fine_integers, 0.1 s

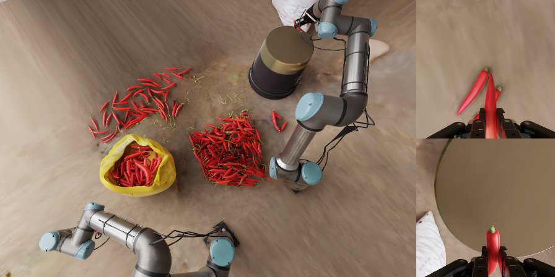R 650 -744 413, 42 -12 -90, 26 96 0, 17. L 486 817 85, 0 0 -100, -95 32 0, 17. Camera 200 232 1328, 24 -19 -95, -61 -79 0
65043,-74440,41309,3566,26660,-835,1688,48580,81711,8535,-18288,25538,-15,1656

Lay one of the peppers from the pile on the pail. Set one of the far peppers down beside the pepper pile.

65100,-74469,41264,3579,26652,-841,1719,48447,80915,8953,-17982,25751,-15,1673
